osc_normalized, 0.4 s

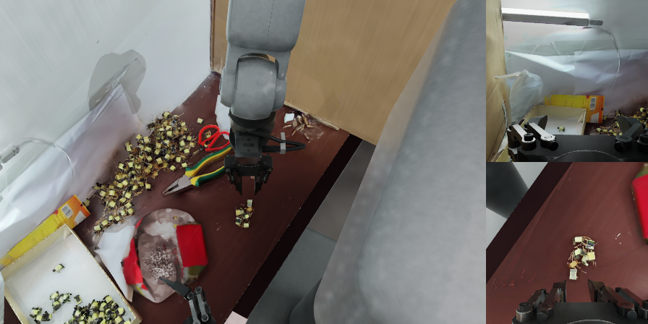R 263 -103 55, -7 13 -99, 88 47 0, 29. L 292 191 218, 94 -15 -31, -16 -99 -2, 89. Camera 122 195 842, 21 -40 -89, -89 -46 0

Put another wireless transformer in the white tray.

[-0.001, -0.003, -0.004, 0.000, 0.000, 0.000, 0.37, 0.000, 0.000, 0.000, 0.000, 0.000, 0.000, -1.00]
